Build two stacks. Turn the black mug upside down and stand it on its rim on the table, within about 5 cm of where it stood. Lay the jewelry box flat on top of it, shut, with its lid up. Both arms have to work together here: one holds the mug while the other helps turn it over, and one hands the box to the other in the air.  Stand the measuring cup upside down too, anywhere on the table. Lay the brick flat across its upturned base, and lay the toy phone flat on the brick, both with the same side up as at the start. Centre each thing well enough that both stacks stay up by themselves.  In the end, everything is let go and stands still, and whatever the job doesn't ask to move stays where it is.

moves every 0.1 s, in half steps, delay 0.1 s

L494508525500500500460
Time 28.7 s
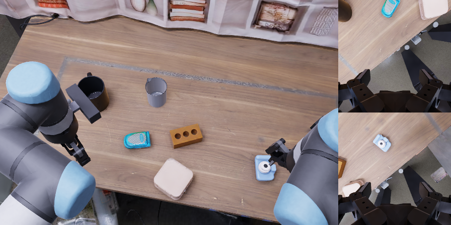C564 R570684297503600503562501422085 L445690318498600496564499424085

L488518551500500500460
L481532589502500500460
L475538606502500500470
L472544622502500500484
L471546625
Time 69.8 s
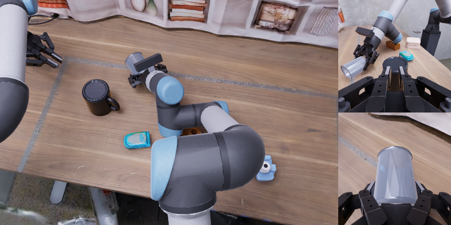C564 R477755418463565566587500549065 L415716400584534458456500410015

R500460500500500500460
R504426497494506501490
R505406493486510502490
R511424480467522508490
R515458469453532510490
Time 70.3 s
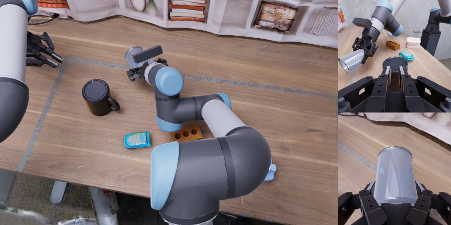C564 R478745417465569563589504545065 L415716400584534458456500410015

R518484464443540512490
R516484465443540512490
R516486465441538512490
R516486465441538512490
R519486466443540512490
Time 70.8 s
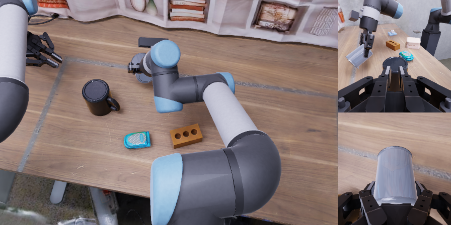C564 R481743408473590535596525509065 L415716400584534458456500410015

R519486466443540512490
R521484466443540512490
R521488468444540514490
R521492468443540512490
R519494466441540512490
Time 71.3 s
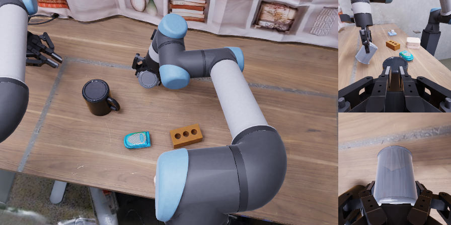C564 R485742399470595500590528466065 L415716400584534458456500410015

R519494466441540512490
R521494466441540512490
R519496468443540512490
R519496468443538512490
R516498475455532510490
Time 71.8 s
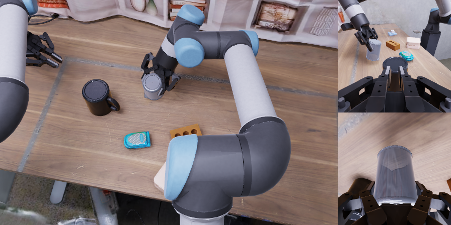C564 R488741391456584468572511431065 L415716400584534458456500410015

R513496482465524508490
R509496492483512505490
R506496499492506501490
R505498503
R505498503
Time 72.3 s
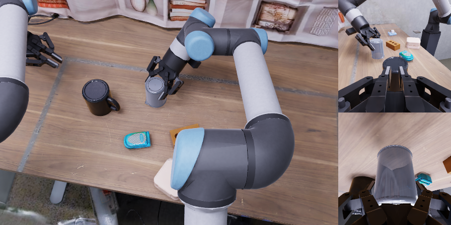C564 R490741387448575458561499421065 L415716400584534458456500410015

R503498504
R503498504
hold
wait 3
R500514500
R500530500
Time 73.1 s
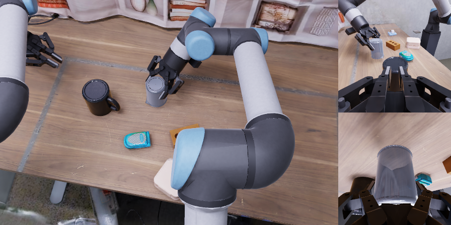C564 R490741388448575459561499421065 L415716400584534458456500410015

R500534500
R500528500
R500516498
R500510498
R500504498500500500521
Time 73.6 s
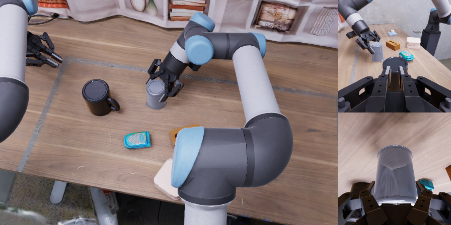C564 R490746388448575459561499421065 L415716400584534458456500410015

R500502500500500500521
R500502500500500500521
R500502500500500500515
hold
hold
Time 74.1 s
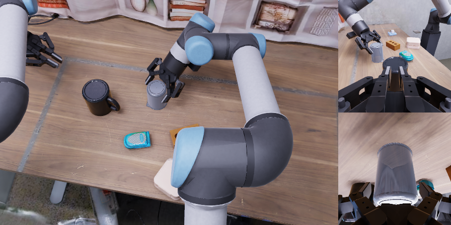C564 R490746388448575459561499421085 L415716400584534458456500410015

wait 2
R504478501
R507456505
R516416499503502495500
R523390494507504491500
R536408459514514475500
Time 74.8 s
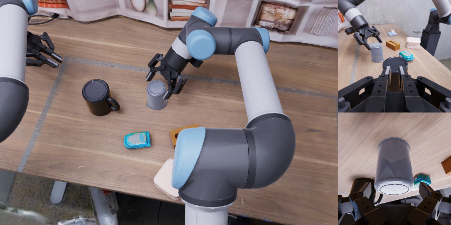C564 R492738388449576459560498420085 L415716400584534458456500410015

R539444430520522462500
R545476397526530449500
R546476391529530444500
R547480384531532442500
R546480387531532442500
